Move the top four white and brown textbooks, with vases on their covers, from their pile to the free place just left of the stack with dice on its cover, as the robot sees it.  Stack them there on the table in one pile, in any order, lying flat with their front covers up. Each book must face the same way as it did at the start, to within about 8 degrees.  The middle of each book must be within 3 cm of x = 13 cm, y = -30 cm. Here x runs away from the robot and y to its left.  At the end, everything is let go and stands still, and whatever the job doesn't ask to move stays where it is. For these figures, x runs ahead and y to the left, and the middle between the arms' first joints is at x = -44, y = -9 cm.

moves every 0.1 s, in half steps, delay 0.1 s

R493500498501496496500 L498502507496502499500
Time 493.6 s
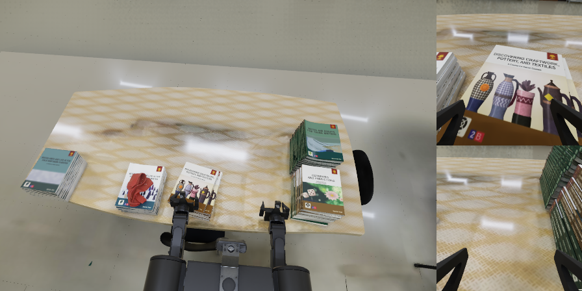C555 R579819384506538592600499494100e582814262 L465817394506537593600498494099e446815276

R487498497504494491500 L497500511491504498500
R470502493508486482495 L488498528482508494500
R458506487510480473495 L481500540476510493500
R455512484509478469492 L467498551474508496500
R451512483509476471495 L467502549471510492500
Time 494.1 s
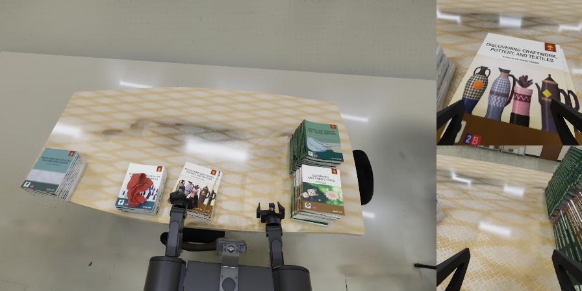C555 R572818382500530596598483505092e584814261 L464819399516555582599492487099e442813286

R449514484507474470493 L471504550470510493500
R451516483507476468500 L467506551468508493500
R451516485509476469492 L471506550469510491500
R447516484509476471495 L469508549470510493500
R449518484509474469493 L467512549466510494500
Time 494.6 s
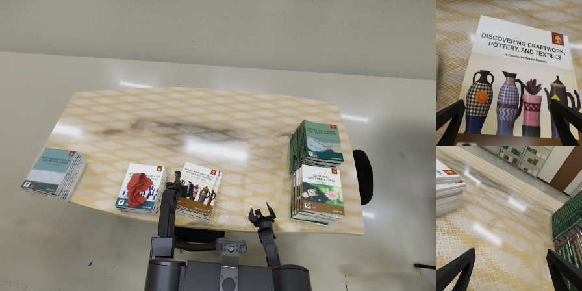C555 R558819379486521597587456522079e590812259 L460822409529575560596479479099e435807305

R449518484507474470495 L471512550465510492500
R451518483509476467492 L474516545470508493500
R449514485511476469495 L480526536474508494500
R447512486509474471493 L491544521480506494500e474466539
R452514487509476469500 L493552512489502497500e477476522
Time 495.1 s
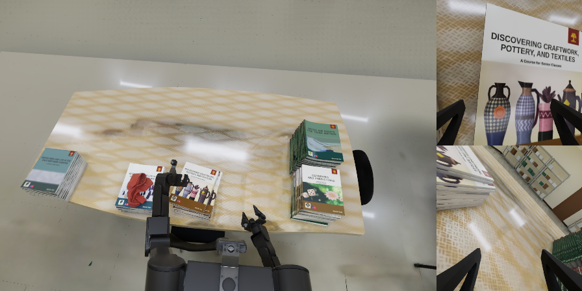C555 R545822374471519594566433534067e595810261 L456826419539584538592468478099e430799321

R453508491511476469493 L492552500493502504500
R449506492511474471495 L500544498
R449506492513474468492 L516524498
R451510491513474468495 L525512494
R450510489511474469493 L539502493
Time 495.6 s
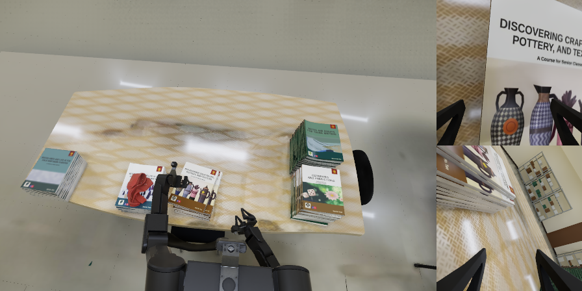C555 R532824371456519588538415538054e599809267 L454834418537586535593468480099e428797323

R450510489511476469500 L557504488
R451506491513476470493 L567500486e519514493
R451506491513474470495 L565498487e515510494
R453508491513474468492 L560498486504506499500
R453508491513474468495 L565498487503506495500
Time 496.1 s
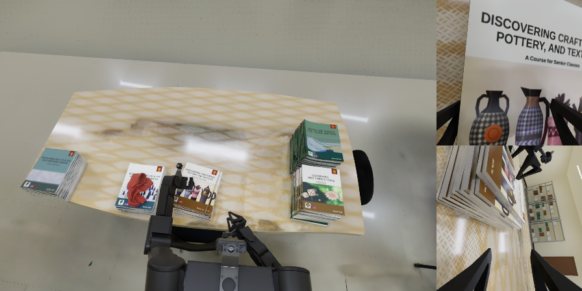C555 R518826367444525579506406533042e601809276 L462835416535587535594470482099e431799322

R453506491511476471494 L550496492503506495500
R455504492512478472500 L532496496501506496500
R468500495509482479500 L499492502
R477496497507488486500 L476488510
R490494502506494492500 L464470513e464478511
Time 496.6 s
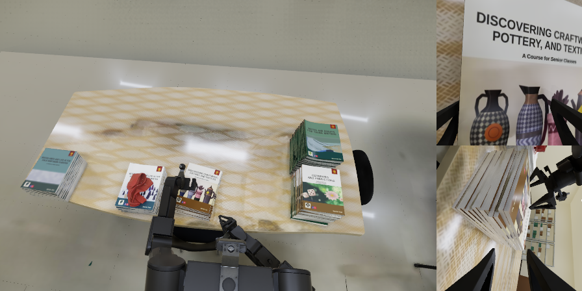C555 R509828365437532571481405526036e601808285 L465834415538586534592468478099e430799321

R496494501503496497500 L457452517504498501500e460474512
R499494504 L450438508511502510500
R499492506 L463426501513504511500
R501492506 L484442500512504507500
R501492504 L470450495517504510500
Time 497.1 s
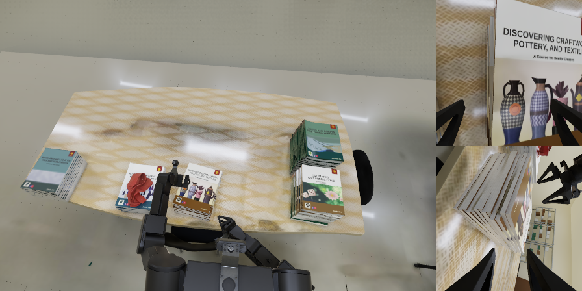C555 R508828365437533570480406526036e601807286 L455823416534586538594474477099e422794321

R501494504 L456454486518506516500e443476475
R501492504 L446456482519506518500e433472471
R501492504 L453460483515506519500
R501492504 L474468486513506513500
R501492504 L485476487513506509500
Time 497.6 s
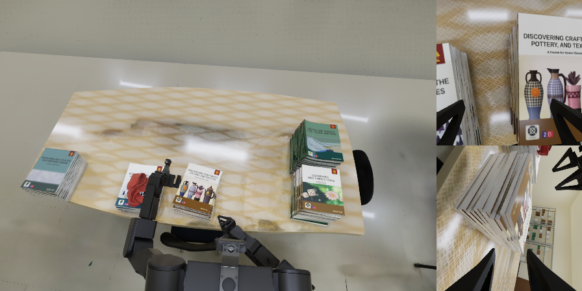C555 R508828365437533570480406526036e601807286 L445814413524585547595489471099e411789317

R501494504 L479480489511504510500e465480484
R500494502 L475480492508502508500e464476486
R500496502 L487484491506504507500
R500496502 L498490492505504503500
R500496502 L500494492503504503500
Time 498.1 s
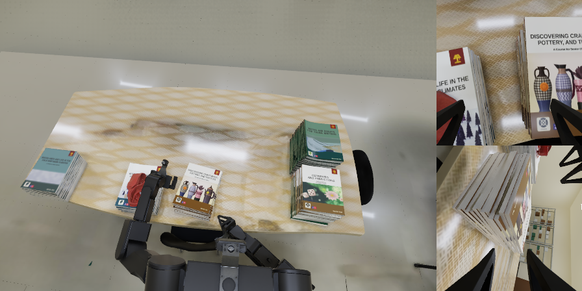C555 R508828365437532570480405526036e601807287 L440810412520584551595496469099e405786314

R500496502 L494492493505502505500
R500496502 L490488492505502505500
L492490492503504505500e477482491
L495492497e483484496
L500494498
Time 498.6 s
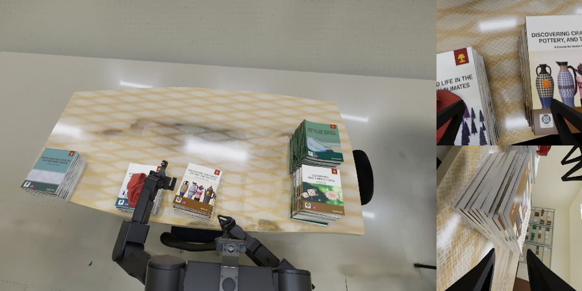C555 R508828365437532570480405525036e601807287 L437809410517583552595501468099e403785312

L508494500
L508494500
L510496500
L510496500
L508494500
L509494502
L509494502
L508496500
L508496500
L508496500
L508494500
R498508500505500505500 L508494500
R495516503510500508500 L508496500
R494556508511502512500 L506496501
R486582512514502517500 L506496501
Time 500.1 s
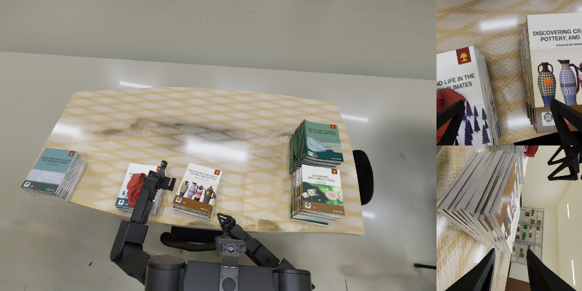C555 R508824368434516573488401511036e599808287 L437809410517583553595501468099e402784312

R480602509510504516500 L506498501
R473602508508502515500 L504498501
R471580517502502508500
R473566525496504501500
R470528530
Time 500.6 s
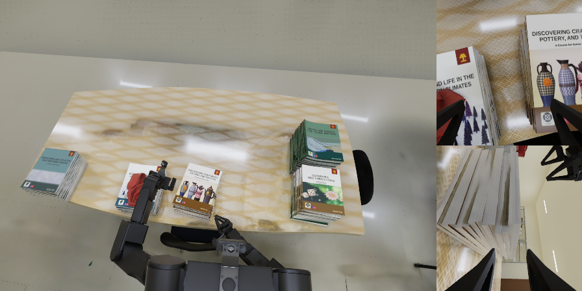C555 R503839371433500575500400500036e590811288 L437809410518583553595501468099e402784312

R467514533
R473510523
R479512515
R485514508
R489512505
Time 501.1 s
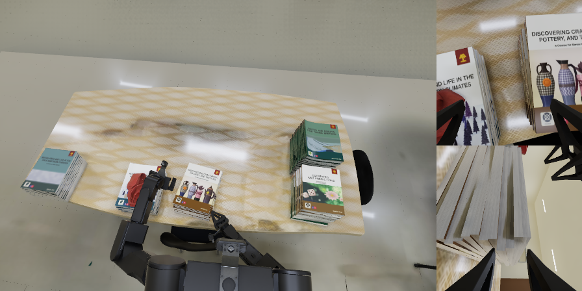C555 R498840376434500575500400500036e584812293 L437809410518583553595501467099e402784312

R490510502498500499465
R490508500498500500465
R492506500498500500480
R490500500499500502485
R490500500499500502485
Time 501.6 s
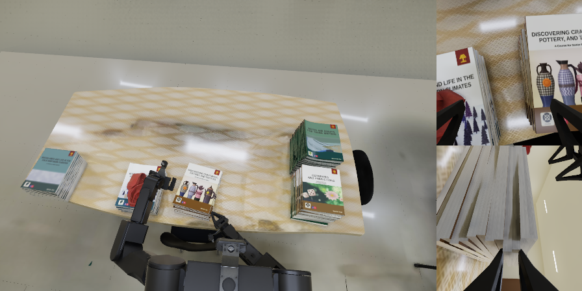C555 R498841376434501575499400501017e585811294 L437809411518583553595501467099e402784312

R490502500499500502485
R500500498
R507500496499496502490
R529502491499488502490
R546502487499482502490
R560502486500484500490
R564502483500484500490
R552502485498488500490
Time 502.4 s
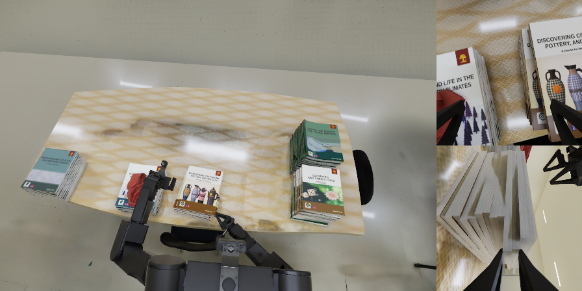C555 R508841374423500564500400500017e593809294 L437809411518583553595501467099e402784312

R539502491498492500490
R519500495
R510500498
R506500499499506502505
R506498499499510502500
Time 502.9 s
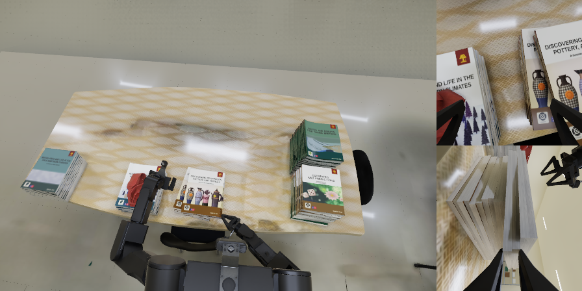C555 R512841373421501561499400500017e598807293 L437809411518583553595501467099e402784312

R504492499499520502522
R501488498499528502522
R489486498499530504535
R478488501499532504522
R455488509499528506514
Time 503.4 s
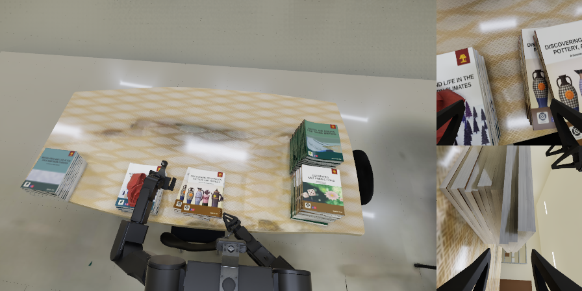C555 R514840374437503578496400500056e596809289 L437809411518583553595501467099e402784312

R446488513500522508500
R462496513498514507500
R476508512495510503500
R487518513496512499500
R485516514496510499500
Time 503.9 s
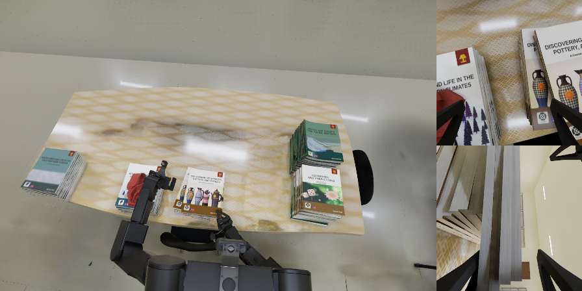C555 R506837376446500584499400499060e586812288 L437809411518583553595501467099e402784312

R478512511495508503500
R486510510496506501500
R489512513498506500495
R489508515498508500495
R485510516496508501500
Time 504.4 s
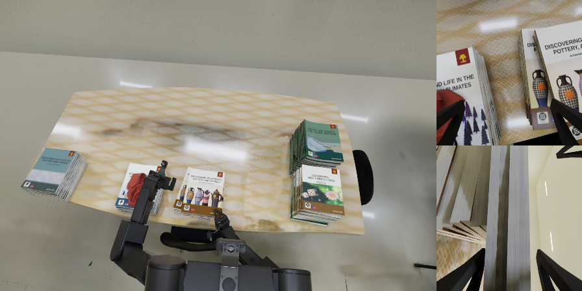C555 R502838378449500586499400500055e582813289 L437809411518583553595501467099e402784312

R488506511496504501500
R496508507
R499508506
R499508506498504500460
R499508506498504500460
